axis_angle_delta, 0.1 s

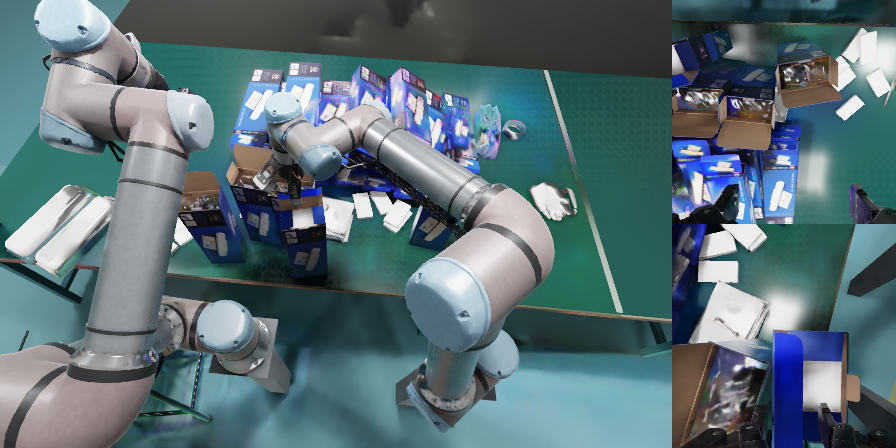R 360 193 426, 0 0 -100, -97 -25 0, 45. L 370 434 688, 46 4 -89, -1 100 3, 87. Camera -194 46 1226, 51 3 -86, 9 -100 2

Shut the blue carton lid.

right position: -1.3 -1.3 -0.5; rotation: -0.67 -0.74 -0.02 0.1; gripper: 4.4
left gripper: 8.7
